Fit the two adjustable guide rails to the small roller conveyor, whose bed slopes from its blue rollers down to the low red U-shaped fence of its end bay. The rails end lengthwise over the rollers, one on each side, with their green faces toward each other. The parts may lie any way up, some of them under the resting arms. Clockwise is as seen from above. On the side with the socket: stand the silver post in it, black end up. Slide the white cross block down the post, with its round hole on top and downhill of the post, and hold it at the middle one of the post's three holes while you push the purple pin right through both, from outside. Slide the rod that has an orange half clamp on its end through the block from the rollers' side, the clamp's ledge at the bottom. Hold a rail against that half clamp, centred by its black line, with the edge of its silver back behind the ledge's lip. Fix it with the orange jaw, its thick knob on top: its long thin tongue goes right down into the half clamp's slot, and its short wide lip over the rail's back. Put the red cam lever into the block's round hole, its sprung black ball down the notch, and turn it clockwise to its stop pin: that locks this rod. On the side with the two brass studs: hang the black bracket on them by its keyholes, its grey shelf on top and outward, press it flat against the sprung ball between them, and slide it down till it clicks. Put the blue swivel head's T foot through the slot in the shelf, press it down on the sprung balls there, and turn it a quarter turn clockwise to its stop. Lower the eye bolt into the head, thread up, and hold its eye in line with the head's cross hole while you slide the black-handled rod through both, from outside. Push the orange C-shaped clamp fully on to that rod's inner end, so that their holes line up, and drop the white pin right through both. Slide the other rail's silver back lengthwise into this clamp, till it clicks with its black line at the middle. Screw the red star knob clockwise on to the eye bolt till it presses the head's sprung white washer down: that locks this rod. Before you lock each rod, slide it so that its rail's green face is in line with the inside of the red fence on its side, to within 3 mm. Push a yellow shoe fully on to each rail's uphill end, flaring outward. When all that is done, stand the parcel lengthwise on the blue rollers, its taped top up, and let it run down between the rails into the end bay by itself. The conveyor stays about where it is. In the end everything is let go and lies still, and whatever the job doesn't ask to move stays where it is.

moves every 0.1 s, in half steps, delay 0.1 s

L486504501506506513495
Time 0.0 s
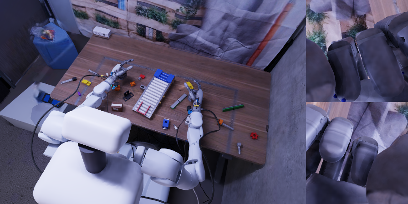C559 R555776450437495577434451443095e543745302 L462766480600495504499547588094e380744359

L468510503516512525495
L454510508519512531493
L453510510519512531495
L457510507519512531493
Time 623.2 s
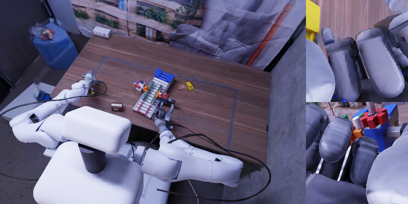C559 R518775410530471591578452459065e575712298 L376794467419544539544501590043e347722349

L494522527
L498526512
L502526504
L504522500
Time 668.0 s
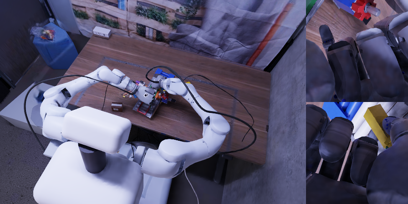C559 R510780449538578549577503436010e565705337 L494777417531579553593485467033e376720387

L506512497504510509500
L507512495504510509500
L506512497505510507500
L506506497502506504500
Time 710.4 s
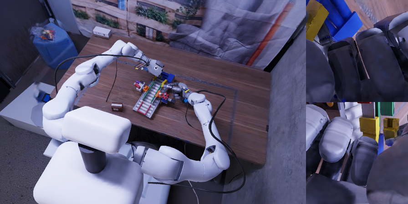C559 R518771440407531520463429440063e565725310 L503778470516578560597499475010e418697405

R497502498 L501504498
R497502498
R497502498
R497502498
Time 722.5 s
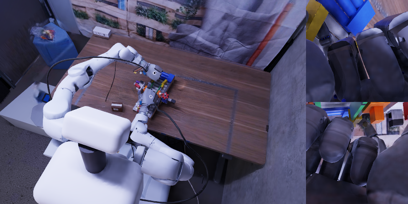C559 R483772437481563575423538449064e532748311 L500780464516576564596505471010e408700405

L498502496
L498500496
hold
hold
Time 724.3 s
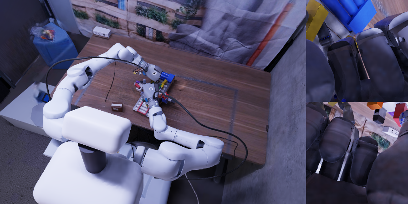C559 R482767435480579558479555419045e564721322 L499780464516576564596505471010e407700405

R502492497495472472495
R502494497497472473500
R501496498496472475495
R503500499494472474500
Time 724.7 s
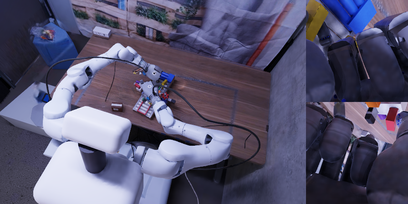C559 R482766434484584551506553415037e570709324 L499780464516576564596505471010e407700405

R504498500497472473500
R504498500497472473500
R504502500497474473500
R503502502497474473500
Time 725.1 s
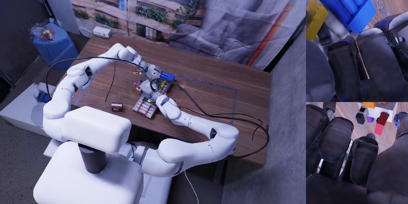C559 R482767433491588546533546418034e573700327 L499780464516576564596505471010e407700405

R501508498494472474500
R500508500494472474500
R501512503497472473500
R500516500497472473500
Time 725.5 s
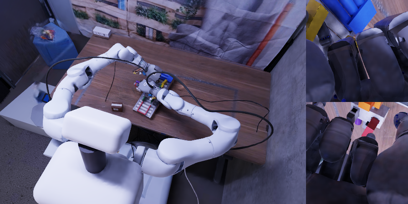C559 R482769432499591541556535425034e572693332 L499780464516576564596505471010e407700405

R501524498496472475500
R500526500496472475500
R500526500495476476500
R499520502497482482500
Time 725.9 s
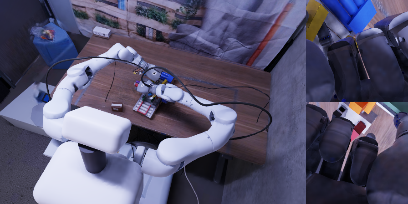C559 R481774431507592539575521437034e569688340 L499780464516576564596505471010e407700405

R500518500497486485500
R500514500499490490500
R498514499499490490500
R499516497499488490500
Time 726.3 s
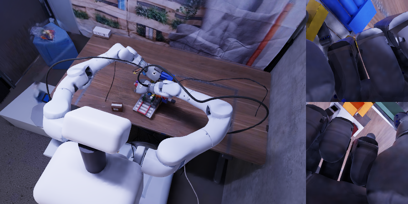C559 R482777431512591539582512444034e565686345 L499780464516576564596505471010e407700405

R498516496497488489500
R498514499498490492500
R498508499499494495500
R500504500
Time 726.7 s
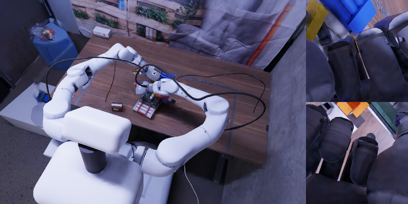C559 R481780431515591538587506450034e563685348 L499780464516576564596505471010e407700405

Re501508498
Re502510497
R497502498
hold
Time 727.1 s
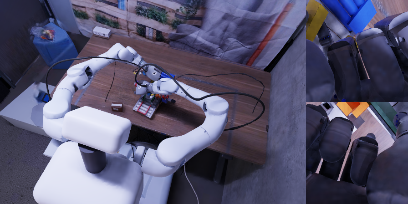C559 R482780431516591538587505451034e563685348 L499780464516576564596505471010e407700405

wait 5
R502504501
R501506503
R503516506500500500494
R502520508500500500494
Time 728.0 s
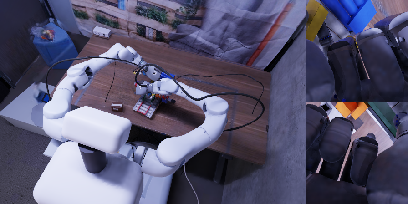C559 R482781431516591538587505451032e562686348 L499780464516576564596505471010e407700405

R504520505
R502516504
R502516504
R501512503
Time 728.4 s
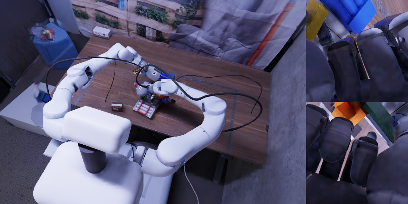C559 R483784433516591538587505451027e561687349 L499780464516576564596505471010e407700405

R500510500
R499508502
R500508500
R500504500
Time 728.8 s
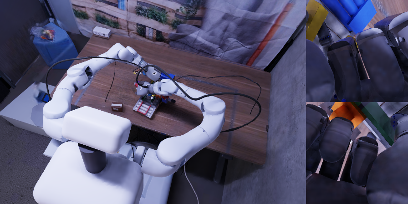C559 R483785433516591538587505451027e561688349 L499780464516576564596505471010e407700405

R498502499500500500474
R498502499500500500474
R498502499500500500491
R498502499500500500491
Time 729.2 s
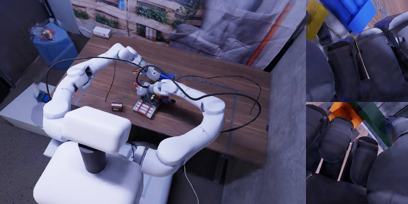C559 R483785434516591538587505450013e561688349 L499780464516576564596505471010e407700405

R498502499500500500491
R500500500
R501500503
hold
R502500504
R503500506
R503498506
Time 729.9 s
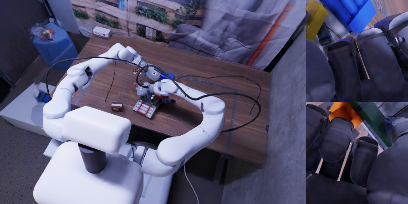C559 R483786434516591538587505451013e560688350 L499780464516576564596505471010e407700405

R505498507
R505498507
R505498507
R505498507
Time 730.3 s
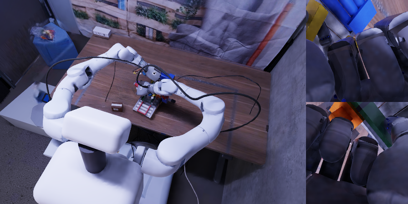C559 R483786434516591538587505451013e560688350 L499780464516576564596505471010e407700405

R505498507
R505498507
R505498507
R505498507
R503498506
R505498507
R505498507
R505498507
R505498507
R505498507
R505498507
R504498509
R504500509
R505500507
R507500508
R506498510
R504498509
R506498510
R506498510
R506498510
R506498510
R506498510
R506498510
R506498510
R506498510
R506498510
R506498510
R506498510
R506498510
R506498510
R506498510
R506498510
R505496507
R503496506
R501494505
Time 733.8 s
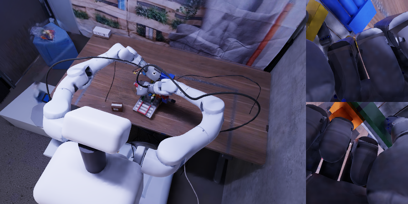C559 R483786434516591538587505451013e560688350 L499780464516576564596505471010e407700405

R501494505
R503494506
R504494509
R504494509
R505494507
R505494507
R505494507
R505494507
R504494509
R503494506
R503494506
R503494506
R503494506
R503494506
R501496505
R501496505
R501496505
R501496505
R501496505
R501496505
R501498505
R501498505
R500498504
R500498504
R500498504
R500498504
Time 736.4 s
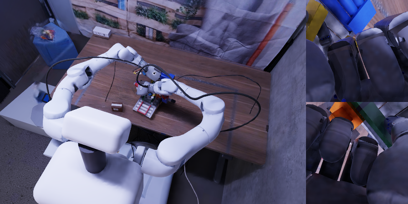C559 R483785434516591538587505451013e560688350 L499780464516575564596505471010e407700405

R500498504
R500498504
R500498504
R500498504 L500502500
R500498504 L499502497
R500498504
R500498504 L498502496
R500498504 L498502496
R500498504 L499502495
R501498503 L499502497
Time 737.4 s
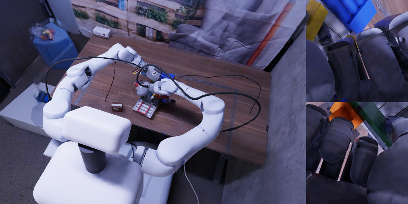C559 R483785434516591538587505451013e560688350 L499780463516575564596505471010e406701405

R501498503 L499502497
R500498504 L499502497
R500498504 L499502497
R501498503 L500502496
R501498503 L500502496
R500498504 L499502497
R500498504
R501498503
R502498504
R500498504
R500498504
R501498503
R502498504 L499500495
R502498504 L499502495
R501498505 L499502495
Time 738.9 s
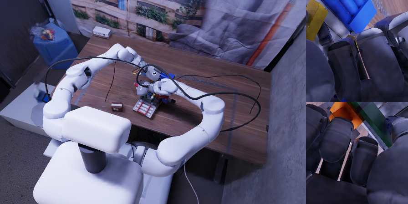C559 R483785434516591538587505451013e560688350 L499780463516575564596505471010e406701405

R502498504 L500502496
R502498504 L500502496
R502498504 L500502496
R502498504 L500502496
R501498505 L500502496
R501498505 L500502496
R502498504 L500502496
R502498504 L500502496
R501498505 L500502496
R501498505 L500502496
R502498504 L500502496
R502498504 L500502496
R501498505 L499502497
R501498505 L501502498
R502498504 L501502498497502501516
R502498504 L501500498497502501516
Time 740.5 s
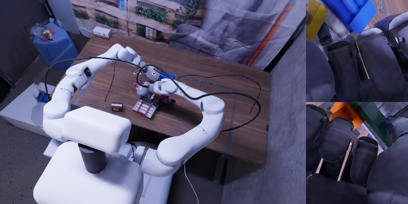C559 R483785434516591538587505451013e560688350 L498780463516575564596504471010e405701405

R501498505 L501500498500500500511
L503494506
L504492509
L503490511
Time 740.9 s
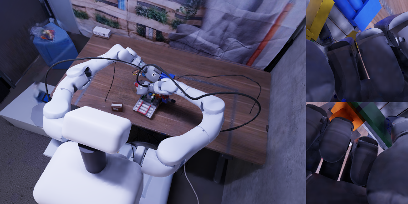C559 R483785434516591538587505451013e560688350 L498781461516577562595504470020e406701405

L503490511
L503486511
L502484508
L501476505
L500470504
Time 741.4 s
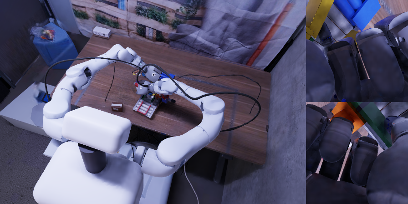C559 R483785435516591538587505450013e560688350 L498780461516577562595504470020e405701405

L500464504
L499460502
L501470505
L503482511
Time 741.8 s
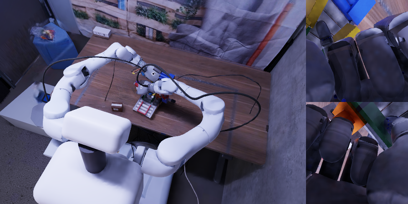C559 R484785435517591538587505450013e560688350 L498776459516577562595504470020e403700405

L502490513
L500490512
L502490513
L502490513
L503490511
L504490509
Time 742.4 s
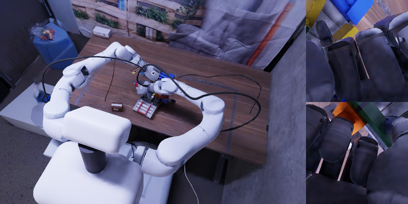C559 R484785435516591538587505450013e560688350 L498775459516577562595504470020e402700405

L503490511
L503490511
L503490511
L503490511
L503490511
R501502498 L503490511
L502492508
R501504498500500500517 L501494505
R501502498500500500517 L501496503
R502502497500500500512
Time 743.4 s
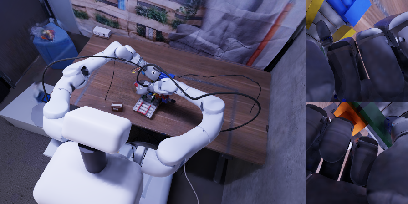C559 R483785435516591539587506450018e560688350 L498774460516576563595504471020e402700405

R504506493
R504508493
R504508493
R504508493
R505504491
R503500490
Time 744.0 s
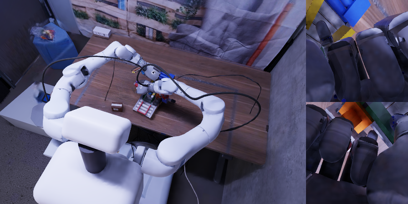C559 R483784435516591539587506450024e560688350 L498774460516576563596504471020e402700405

R501492489
R500486488
R499478486
R498474483
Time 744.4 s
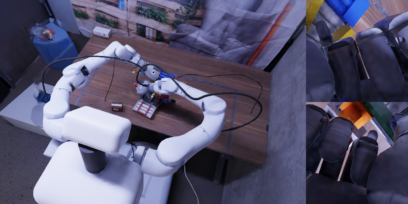C559 R483782434516591539587506450024e561687349 L498774460516576563596504471020e402700405

R498484487
R501496494
R503502495
R503502495
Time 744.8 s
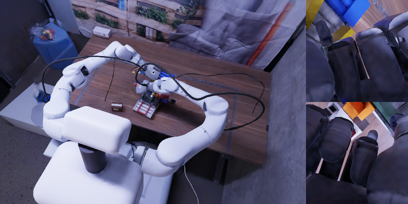C559 R482779433516591539587506450024e563685348 L498774460516576563596504471020e402700405

R502504497
R504504498
R504504498
R503504495
R503504495
R503504495
R503504495
R503504495
R503504495
R502502497
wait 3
R507486488495506497510
R516468477491514495510
R520444470489518491518
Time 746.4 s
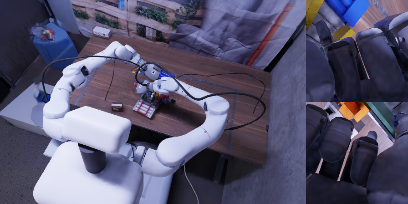C559 R484778430519592535585503447031e563683347 L498774460516576563596504471020e402700405

R522430466485520489514
R524418463483520486523
R527412460480518482518
R528408459479514481525
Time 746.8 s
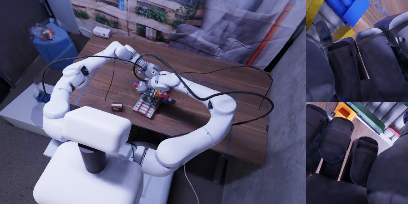C559 R489766421531593518576487436057e566675345 L498774460516576563596504471020e402700405

R530406460478510478518
R517440482489504487508
R502474504e499494502
R502498504e503510499
